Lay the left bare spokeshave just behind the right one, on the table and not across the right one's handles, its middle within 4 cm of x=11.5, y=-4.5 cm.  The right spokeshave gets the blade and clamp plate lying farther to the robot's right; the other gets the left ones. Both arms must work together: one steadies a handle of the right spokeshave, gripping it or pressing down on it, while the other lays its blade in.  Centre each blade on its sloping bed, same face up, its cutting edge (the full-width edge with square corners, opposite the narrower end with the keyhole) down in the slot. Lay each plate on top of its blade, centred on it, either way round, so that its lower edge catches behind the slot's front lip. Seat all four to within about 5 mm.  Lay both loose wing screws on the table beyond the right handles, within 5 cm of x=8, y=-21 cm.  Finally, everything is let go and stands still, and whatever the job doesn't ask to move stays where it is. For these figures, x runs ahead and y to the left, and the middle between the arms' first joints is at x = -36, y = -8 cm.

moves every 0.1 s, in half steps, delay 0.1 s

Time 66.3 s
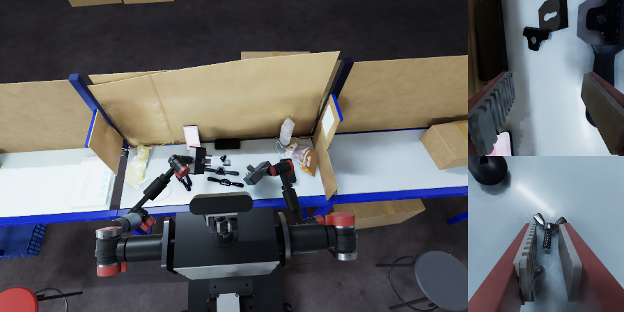C559 R512825414465586537572499570027e569788330 L459811430543579544499549413055e389775344

R500500500500500500517 L516508528481432482500
R500474500500500500505 L517506530481430482500
R500446500 L520504531481430482500
R500446500 L521506530481430482500
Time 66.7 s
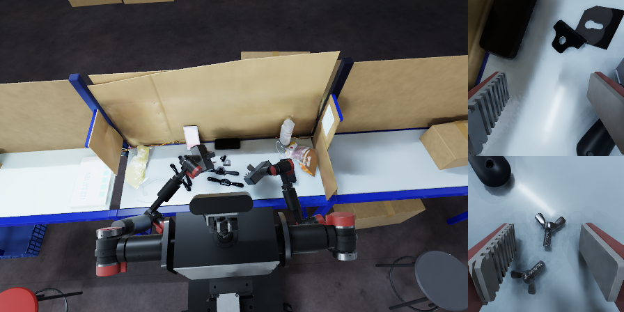C559 R512822414466587536572499570044e569787331 L462813436530580551545535418055e403776342

R500456500 L521506528483430481500
R501476502 L518504527484436483500
R501494502 L516504523485442485500
L514500518489458489500
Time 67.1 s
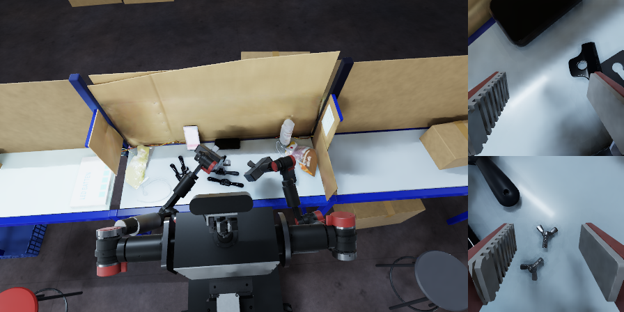C559 R512814414466586537572499570044e568786335 L465816442514585551585516449055e421770343

L510500513492474492500
L505498507496488495500
Le493498505
hold
